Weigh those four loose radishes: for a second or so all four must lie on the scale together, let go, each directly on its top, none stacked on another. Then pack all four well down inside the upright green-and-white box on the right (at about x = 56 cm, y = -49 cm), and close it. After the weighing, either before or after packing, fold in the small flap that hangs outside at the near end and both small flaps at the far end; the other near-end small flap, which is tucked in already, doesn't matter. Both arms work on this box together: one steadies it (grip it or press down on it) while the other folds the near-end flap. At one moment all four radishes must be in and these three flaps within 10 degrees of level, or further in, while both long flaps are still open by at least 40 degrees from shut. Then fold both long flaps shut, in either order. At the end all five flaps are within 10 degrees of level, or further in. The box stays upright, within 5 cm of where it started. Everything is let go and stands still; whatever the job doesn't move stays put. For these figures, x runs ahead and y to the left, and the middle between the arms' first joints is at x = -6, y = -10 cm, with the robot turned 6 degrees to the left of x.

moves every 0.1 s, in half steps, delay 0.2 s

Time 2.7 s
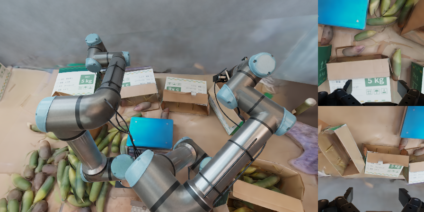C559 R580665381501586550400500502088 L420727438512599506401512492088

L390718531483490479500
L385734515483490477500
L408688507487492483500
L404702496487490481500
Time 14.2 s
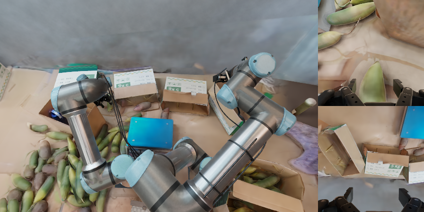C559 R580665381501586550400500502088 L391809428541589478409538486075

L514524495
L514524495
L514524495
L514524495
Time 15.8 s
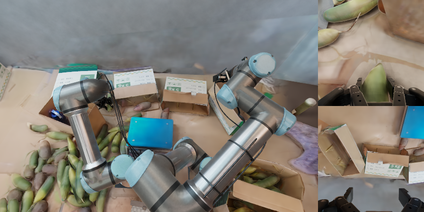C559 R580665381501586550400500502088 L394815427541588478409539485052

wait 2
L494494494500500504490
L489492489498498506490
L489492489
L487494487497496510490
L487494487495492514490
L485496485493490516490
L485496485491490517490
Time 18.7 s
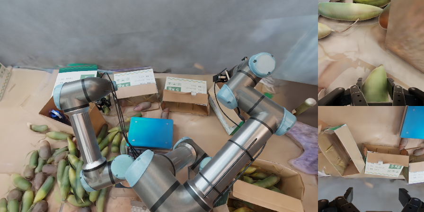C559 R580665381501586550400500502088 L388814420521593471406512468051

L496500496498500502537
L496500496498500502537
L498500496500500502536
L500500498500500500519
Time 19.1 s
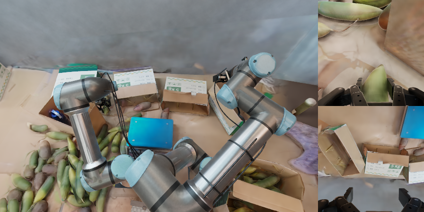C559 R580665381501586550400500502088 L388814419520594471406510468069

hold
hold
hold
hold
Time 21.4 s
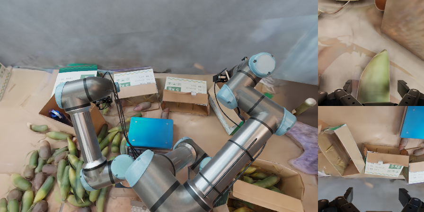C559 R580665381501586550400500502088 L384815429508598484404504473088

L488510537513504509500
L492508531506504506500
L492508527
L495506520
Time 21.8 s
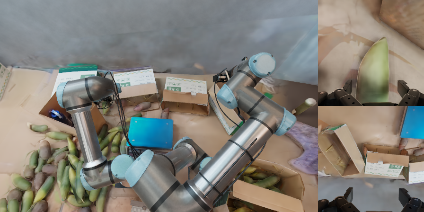C559 R580665381501586550400500502088 L382815434503599490403500475088

L497504512
L498504506500500500460
L500502502500500500460
L500502500500500500460
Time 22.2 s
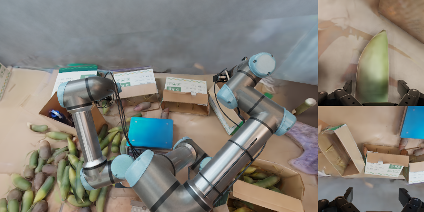C559 R580665381501586550400500502088 L381816437502600491403500475088

hold
L500502500500500500460
L500504498500500500460
L500502500500500500460
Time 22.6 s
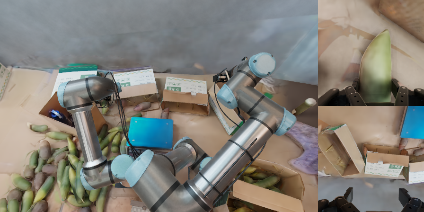C559 R580665381501586550400500502088 L382816437502600491403500475065

L500502500500500500460
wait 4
L500454500
L500406500
L500360498
L500324500
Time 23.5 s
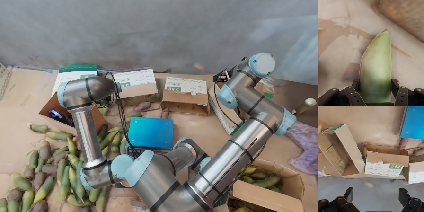C559 R580665381501586550400500502088 L382814437502600491403500475065

L500358500
L512354497
L524350497
L562352490
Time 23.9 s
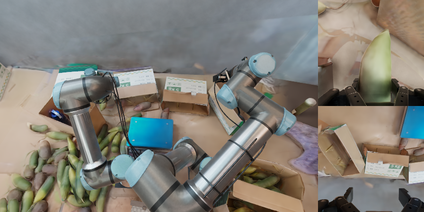C559 R580665381501586550400500502088 L382796437502600491403500475065

L595356486
L585392489
L566428490
L540458494
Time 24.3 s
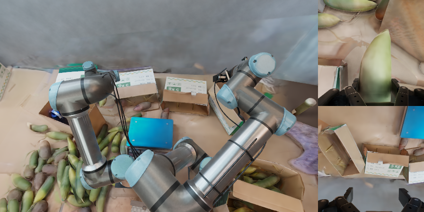C559 R580665381501586550400500502088 L389779436502600491403500475065

L522478497
L510488499
L506492500
L502494500
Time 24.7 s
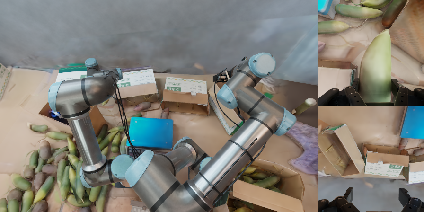C559 R580665381501586550400500502088 L394774435502600491403500475065

hold
hold
hold
hold
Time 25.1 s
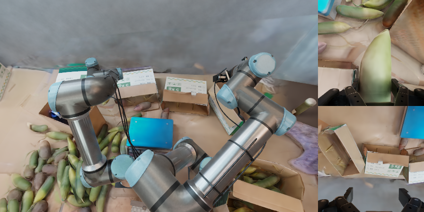C559 R580665381501586550400500502088 L394774435502600491403500475065

hold
L510502497
L537504488500504500490
L578508469500506500490
L625512446500512500490
L667516416500516500490
L699520384500520500490
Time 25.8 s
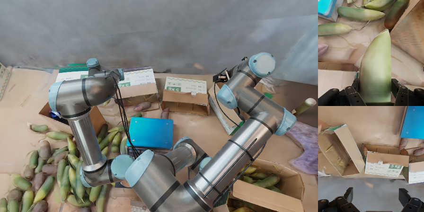C559 R580665381501586550400500502088 L400774433502600491403500477065

L715524349500522500490
L669520374500518500490
L663522350500518500490
L654524329500520500490
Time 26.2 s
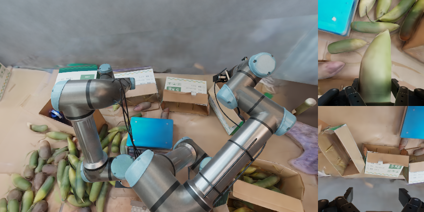C559 R580665381501586550400500502088 L424777419501600491401500485065

L652526301500522500490
L639528283500524500490
L615528281500522500490
L586528297500520500490
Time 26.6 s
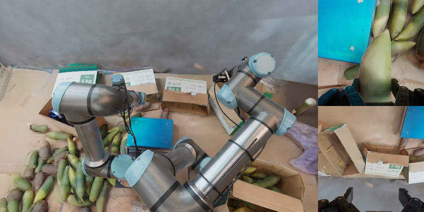C559 R580665381501586550400500502088 L442779398501600491400500494065

L560524326500518500490
L538518369500514500490
L521512415500508500490
L511506451
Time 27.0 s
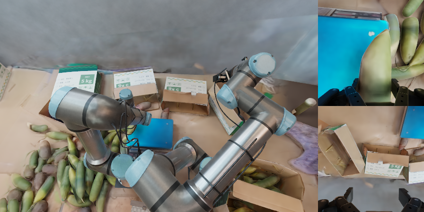C559 R580665381501586550400500502088 L452782375500600491400500502065

L505504476
L503502488
L502502494
hold
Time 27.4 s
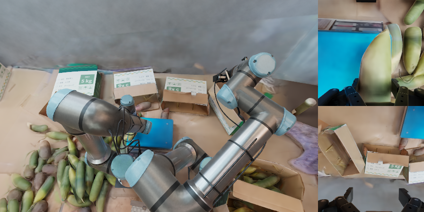C559 R580665381501586550400500502088 L454783369500600491400500504065

hold
hold
hold
hold
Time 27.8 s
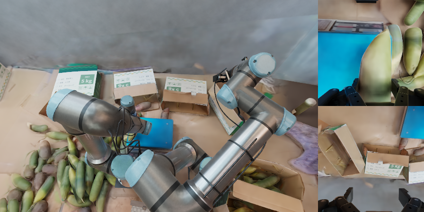C559 R580665381501586550400500502088 L454783369500600491400500504065

L500512502
L500524502
L500536500
L500538500
L498534500
L498528500
L498524500
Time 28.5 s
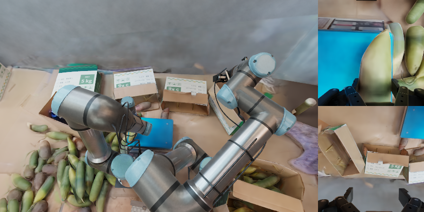C559 R580665381501586550400500502088 L454787369500600491400500504065

L498520498
L500514498500500500518
L500510498500500500518
L500506500500500500518
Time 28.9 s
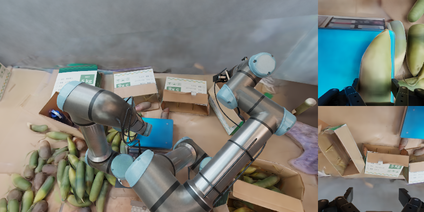C559 R580665381501586550400500502088 L454790369500600491400500504065

L500504500500500500518
L500502500500500500518
hold
hold
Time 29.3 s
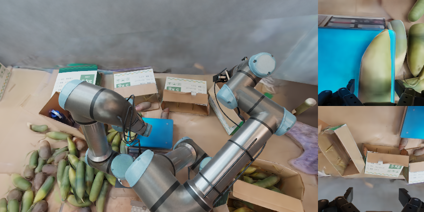C559 R580665381501586550400500502088 L454791369500600491400500504083

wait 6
L500460500
L500420500
L500382500500500500505
L500356502502500500505
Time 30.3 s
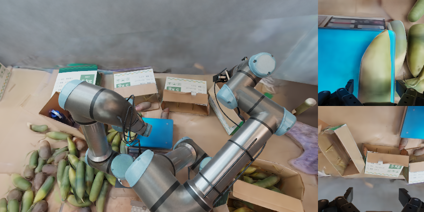C559 R580665381501586550400500502088 L454789368500600491400500504083

L500384500502500500505
L500418500502500500505
L500452500
L500476500
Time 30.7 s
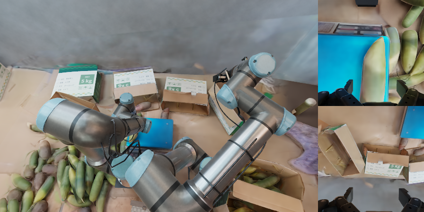C559 R580665381501586550400500502088 L454774369500600491400500504088

L500488502
L500494502
L500496502
hold
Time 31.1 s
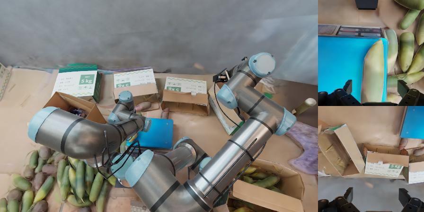C559 R580665381501586550400500502088 L454771368500600491400500504088

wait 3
L509504512
L537512544502504500500
L581528587504508500500
L634550632506514500500
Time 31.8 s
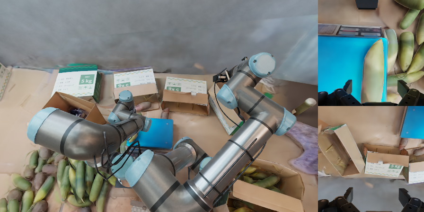C559 R580665381501586550400500502088 L455771370500600492400500504088

L686578663508516500500
L658570633506514500500
L686594633508516500500
L704616622508516500500
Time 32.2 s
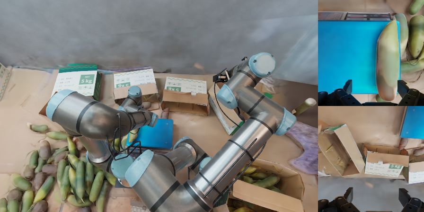C559 R580665381501586550400500502088 L471777386499600494400500509088

L666596592508512500500
L675612584508512500500
L662610564506512500500
L637598548506510498500
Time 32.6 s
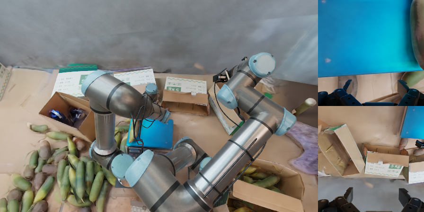C559 R580665381501586550400500502088 L492789399499600498401500515088

L598572532504508498500
L561546516
L533526508
L516514503
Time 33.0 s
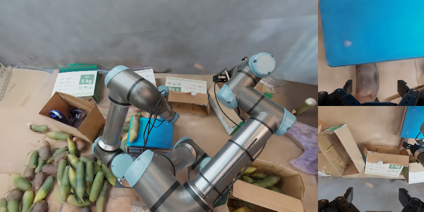C559 R580665381501586550400500502088 L508799405500600500402500519088

L506506502
L502504500
hold
hold
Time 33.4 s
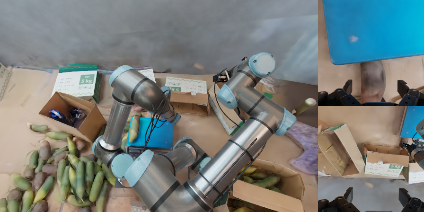C559 R580665381501586550400500502088 L510801405500600500402500520088

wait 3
L500510500
L500522500500498502500
L500534500
L500536502
L502534502
L502530502
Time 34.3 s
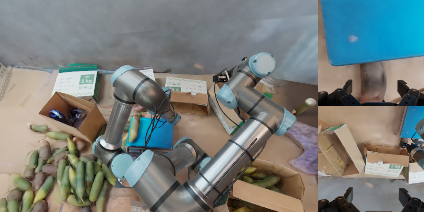C559 R580665381501586550400500502088 L510804405500600500402500519088

L502528502
L500526502
L500526502
L500526502
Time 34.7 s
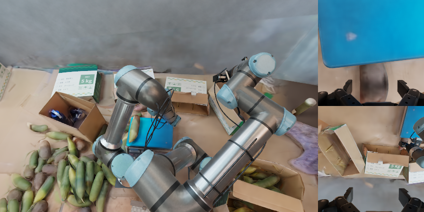C559 R580665381501586550400500502088 L510807405500600500402500519088

L500526502
L500526502
L500528502
L500528502
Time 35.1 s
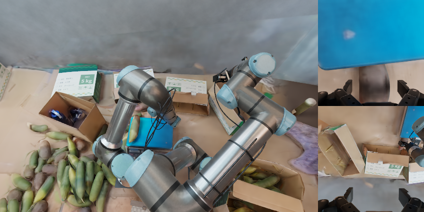C559 R580665381501586550400500502088 L510810405500600500402500519088

L500528502
L500526502
L500518500
L500510500
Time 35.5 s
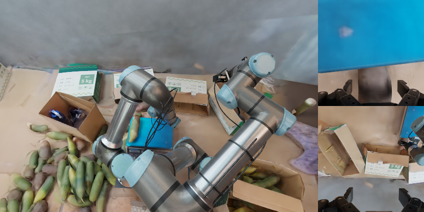C559 R580665381501586550400500502088 L510814405500600500402500519088

L500504500500498500460
L500502502500498500460
L500500502500500500460
hold
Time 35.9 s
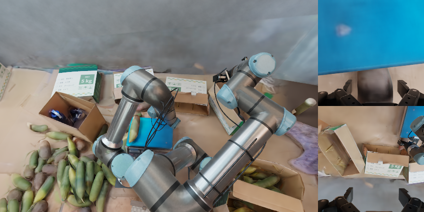C559 R580665381501586550400500502088 L510815405500600500402500519088

L500500502500500500460
L500500500500500500460
L500500500500500500460
L500500500500500500460
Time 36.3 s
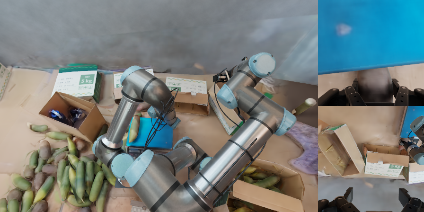C559 R580665381501586550400500502088 L510815405500600500402500519065

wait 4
L498496504500516500490
L497494510500534500490
L495490514500548500490
L493486516500560500490
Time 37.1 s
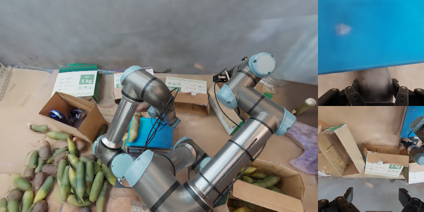C559 R580665381501586550400500502088 L510815406500600500402500522065

L493484518500564500490
L493482518500568500490
L493478518500568500490
L491474519500566498490
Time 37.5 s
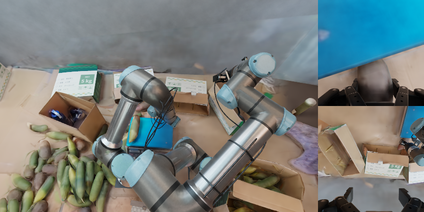C559 R580665381501586550400500502088 L509814407499600500411500545065

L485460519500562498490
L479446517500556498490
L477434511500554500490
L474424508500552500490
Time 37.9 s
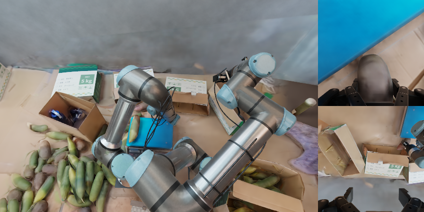C559 R580665381501586550400500502088 L507810410500600500426500568065

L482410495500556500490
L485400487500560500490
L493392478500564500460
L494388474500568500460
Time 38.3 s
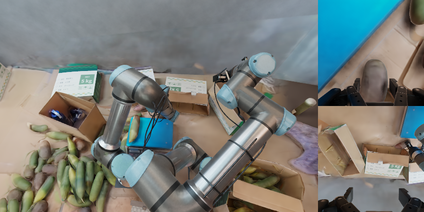C559 R580665381501586550400500502088 L505801410500600500444500583056

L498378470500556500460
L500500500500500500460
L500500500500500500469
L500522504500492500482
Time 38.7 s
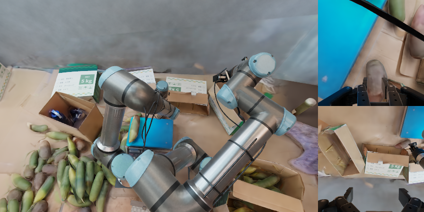C559 R580665381501586550400500502088 L504788408500600500465500594018

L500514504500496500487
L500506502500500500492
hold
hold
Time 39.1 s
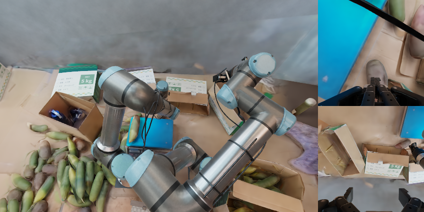C559 R580665381501586550400500502088 L504791408500600500462500592000

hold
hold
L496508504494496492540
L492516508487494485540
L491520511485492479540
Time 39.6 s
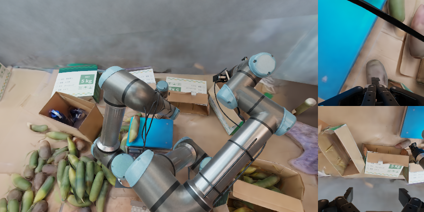C559 R580665381501586550400500502088 L504791408500600499462501592000

L489524511481492477540
L489524511481492477540
L489524511481492477540
L489522511483492479540
